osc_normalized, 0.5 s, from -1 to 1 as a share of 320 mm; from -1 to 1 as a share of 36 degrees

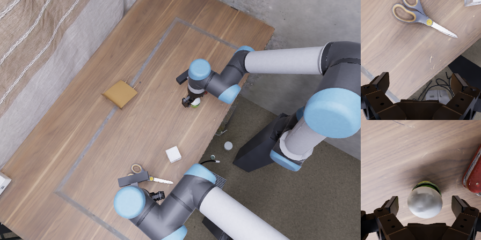R 448 -152 62, 0 0 -100, -35 -94 0, 73. L 394 323 204, 0 0 -100, -71 -71 0, 85. Camera 288 256 1132, 15 -26 -95, -87 -50 0

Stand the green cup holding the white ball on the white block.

[0.000, 0.000, -0.062, -0.001, -0.007, 0.000, -0.59, 0.000, 0.000, 0.000, 0.000, 0.000, 0.000, -1.00]
